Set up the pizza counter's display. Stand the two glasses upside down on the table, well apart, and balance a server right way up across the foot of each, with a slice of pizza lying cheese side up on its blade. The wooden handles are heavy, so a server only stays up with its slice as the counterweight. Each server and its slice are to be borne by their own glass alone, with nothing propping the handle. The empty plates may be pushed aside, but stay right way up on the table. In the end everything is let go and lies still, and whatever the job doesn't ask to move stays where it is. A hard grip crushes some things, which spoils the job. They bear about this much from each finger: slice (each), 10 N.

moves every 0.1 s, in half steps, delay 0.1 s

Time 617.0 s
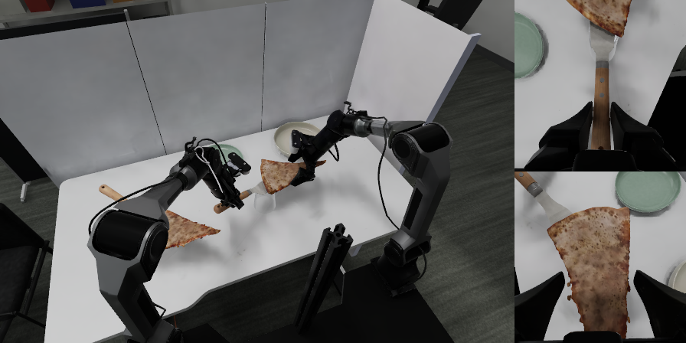C548 R521678406443582495501507600099 L480670374520597516567498426023

hold
hold
hold
R516476501
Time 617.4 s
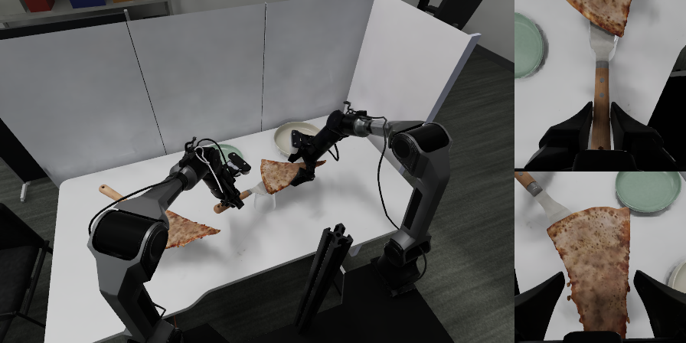C548 R521678406444582495501507600099 L480670374520597516567498426023

R528450505502502501500
R536428500503500502500 L498500499500500500514
R539416493504500505500 L500500500500500500507
R537412482504500508500 L500502500500500500532
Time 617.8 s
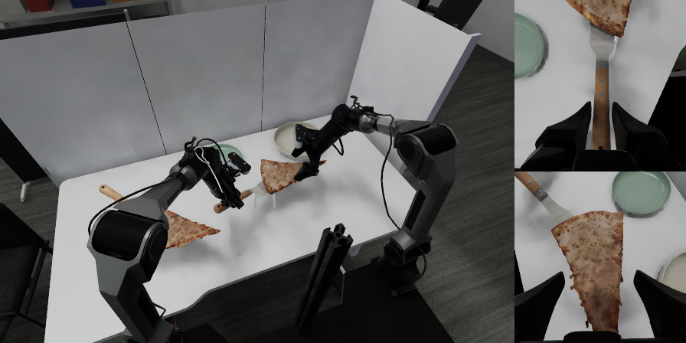C548 R524673407443582496501505600099 L480670374520597516567499426027

R535412473508500510500 L500504500499500502527
R530428474508500510500 L500504500499500502517
R529430469509498511500
R530432460511498512500
